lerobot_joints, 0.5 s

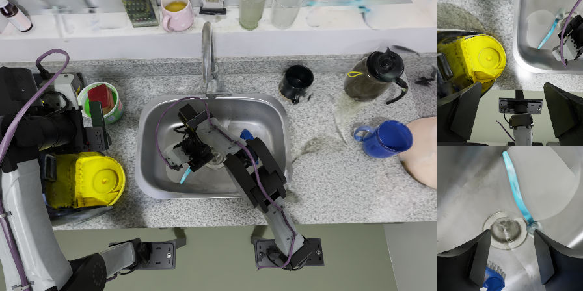R joints 36 134 98 -53 -26 -95, 331 64 131, -25 35 -90, 76 65 4, 60. L joints 12 86 111 -87 5 9, 276 283 474, 48 2 -88, 3 -100 0, 87. Camera 78 -20 1001, 32 0 -95, -2 -100 -1
{"right_j1.pos": 36.1, "right_j2.pos": 134.3, "right_j3.pos": 97.5, "right_j4.pos": -52.8, "right_j5.pos": -25.7, "right_j6.pos": -94.7, "right_grip.pos": 68, "left_j1.pos": 12.2, "left_j2.pos": 85.6, "left_j3.pos": 110.6, "left_j4.pos": -86.9, "left_j5.pos": 4.6, "left_j6.pos": 9.3, "left_grip.pos": 100}

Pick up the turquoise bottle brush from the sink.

{"right_j1.pos": 37.7, "right_j2.pos": 145.7, "right_j3.pos": 111.2, "right_j4.pos": -64.7, "right_j5.pos": -27.6, "right_j6.pos": -108.1, "right_grip.pos": 63, "left_j1.pos": 12.2, "left_j2.pos": 85.6, "left_j3.pos": 110.6, "left_j4.pos": -86.9, "left_j5.pos": 4.6, "left_j6.pos": 9.3, "left_grip.pos": 100}
